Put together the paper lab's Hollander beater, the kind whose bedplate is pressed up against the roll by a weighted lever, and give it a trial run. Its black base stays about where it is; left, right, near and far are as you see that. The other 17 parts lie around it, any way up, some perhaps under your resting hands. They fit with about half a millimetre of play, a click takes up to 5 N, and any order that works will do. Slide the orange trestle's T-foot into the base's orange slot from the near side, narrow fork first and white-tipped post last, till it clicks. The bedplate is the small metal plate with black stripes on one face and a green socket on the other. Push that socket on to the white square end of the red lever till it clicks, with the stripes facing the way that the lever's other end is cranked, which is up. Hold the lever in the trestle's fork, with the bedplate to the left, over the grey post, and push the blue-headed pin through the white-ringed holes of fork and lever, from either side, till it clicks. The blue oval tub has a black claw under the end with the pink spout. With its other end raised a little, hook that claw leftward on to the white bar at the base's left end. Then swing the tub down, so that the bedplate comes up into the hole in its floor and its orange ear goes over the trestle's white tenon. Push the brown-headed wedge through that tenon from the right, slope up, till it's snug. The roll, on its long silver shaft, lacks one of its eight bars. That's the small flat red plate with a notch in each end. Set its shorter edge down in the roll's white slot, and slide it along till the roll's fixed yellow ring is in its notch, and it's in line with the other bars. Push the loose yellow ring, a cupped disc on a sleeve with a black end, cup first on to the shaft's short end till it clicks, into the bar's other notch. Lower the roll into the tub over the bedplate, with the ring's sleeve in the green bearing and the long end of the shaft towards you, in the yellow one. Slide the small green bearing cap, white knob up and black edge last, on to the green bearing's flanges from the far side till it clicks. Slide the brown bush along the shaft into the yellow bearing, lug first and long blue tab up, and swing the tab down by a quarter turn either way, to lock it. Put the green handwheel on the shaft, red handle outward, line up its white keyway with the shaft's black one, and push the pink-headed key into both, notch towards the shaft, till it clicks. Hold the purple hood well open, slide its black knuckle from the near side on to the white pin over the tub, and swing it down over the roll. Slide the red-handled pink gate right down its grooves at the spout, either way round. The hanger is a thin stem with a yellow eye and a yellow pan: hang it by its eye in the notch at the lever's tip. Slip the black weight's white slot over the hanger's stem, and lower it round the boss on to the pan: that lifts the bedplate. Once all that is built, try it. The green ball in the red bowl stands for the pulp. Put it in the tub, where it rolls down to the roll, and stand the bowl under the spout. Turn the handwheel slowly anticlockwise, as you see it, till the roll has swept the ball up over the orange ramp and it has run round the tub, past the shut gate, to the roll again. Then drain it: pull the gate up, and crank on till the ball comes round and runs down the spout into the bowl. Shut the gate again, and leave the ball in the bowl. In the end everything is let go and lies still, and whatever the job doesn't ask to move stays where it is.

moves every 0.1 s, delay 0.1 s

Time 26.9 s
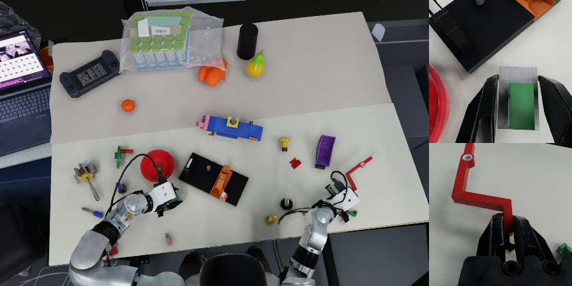C569 R602743306574536557560505420008e553734238 L476741301568565533536509407033e431686251

R478482504511492497493 L505465510512505494490
R481488500508494498493e498501484 L503468510512505495490e499492496
R486490502506496499493e502500488 L503476508509503496490e500495497
R478484504510492498493 L503465511513505494490
R481489500509493499493e498500484 L502468511512504495490e500494497
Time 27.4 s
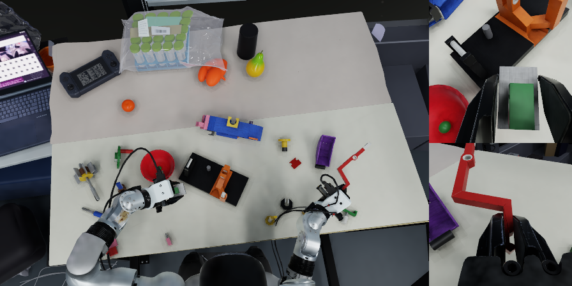C569 R597738306571527565565511425008e553734232 L477732303573558535530518406033e431684249

R470481501513487498493 L502453515519503484490
R460475503516482496493 L503443518524502474490
R452470502518477495493 L501436521528495464490
R450468503519475494493 L501437520527490459490
R451470503516473491493 L501436519522486455490
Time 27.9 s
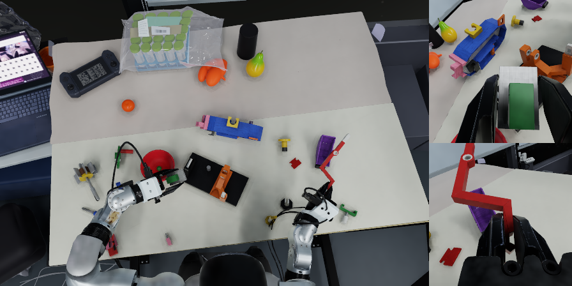C569 R580729307550507587584521450008e552733223 L479713310585516550543532416033e431687250

R453473501514472488493 L499432521520484454490
R454475501512471485493 L497433520515484453490
R454477500510471484493 L497438517512487452490
R454481500509472484493 L497441515507491451490
R455483499509472484493 L497443514504494451490
